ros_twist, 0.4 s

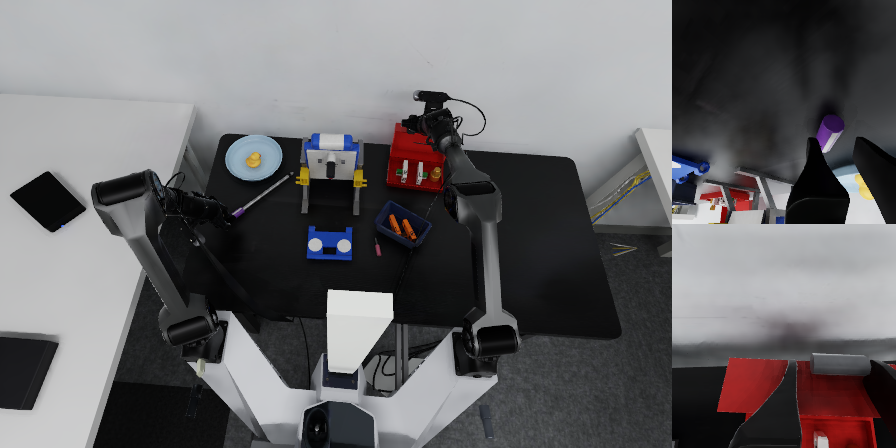R 651 -229 135, 68 -6 -73, -7 -100 1, 54. L 358 340 44, 36 -35 -86, 69 72 -1, 33. Camera -150 14 988, 46 1 -89, 5 -100 2

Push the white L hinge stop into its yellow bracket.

right_twist: {linear: {x: -0.100, y: 0.003, z: 0.011}, angular: {x: 0.02, y: 0.06, z: 0.03}}
right_gripper: {position: 0.065}
left_twist: {linear: {x: 0.000, y: 0.000, z: 0.000}, angular: {x: 0.00, y: 0.00, z: 0.00}}
left_gripper: {position: 0.034}
